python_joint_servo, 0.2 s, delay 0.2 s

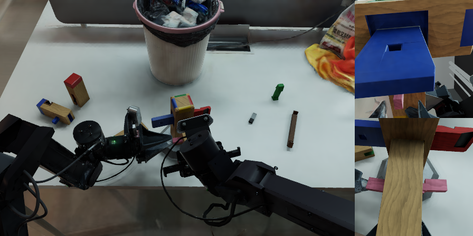R joints 51 88 61 -19 24 23, 317 -20 138, 68 23 -70, 32 -95 0, 32. L joints -17 117 40 79 62 -88, 348 47 129, 21 -98 2, -4 2 100, 27. Camera -2 12 716, 58 2 -81, 6 -100 2
right.servo_j([0.887, 1.541, 1.057, -0.325, 0.426, 0.408])
right.gripper.move(0.032)
left.servo_j([-0.290, 2.040, 0.706, 1.381, 1.086, -1.543])
left.gripper.move(0.027)

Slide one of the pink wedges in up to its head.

right.gripper.move(0.018)
left.servo_j([-0.324, 2.058, 0.730, 1.360, 1.038, -1.550])
left.gripper.move(0.026)
